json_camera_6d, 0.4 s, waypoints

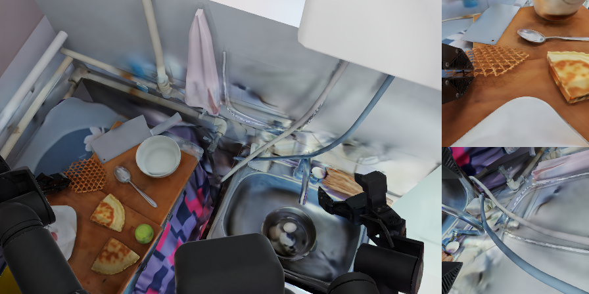R 311 93 1112, -28 -42 86, 94 -31 15, 103. L -483 106 1261, 44 -11 89, -50 80 34, 9. Camera 1252, -1 -43 -90
{"right": {"position": [0.311, 0.093, 1.112], "rotation": [-0.206, -0.853, -0.480, 0.937, -0.314, 0.155], "gripper": 0.103}, "left": {"position": [-0.483, 0.106, 1.261], "rotation": [0.752, 0.591, -0.292, -0.496, 0.799, 0.341], "gripper": 0.009}}

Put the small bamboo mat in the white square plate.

{"right": {"position": [0.311, 0.093, 1.112], "rotation": [-0.206, -0.853, -0.480, 0.937, -0.314, 0.155], "gripper": 0.103}, "left": {"position": [-0.478, 0.092, 1.219], "rotation": [0.805, 0.535, -0.258, -0.442, 0.830, 0.340], "gripper": 0.000}}
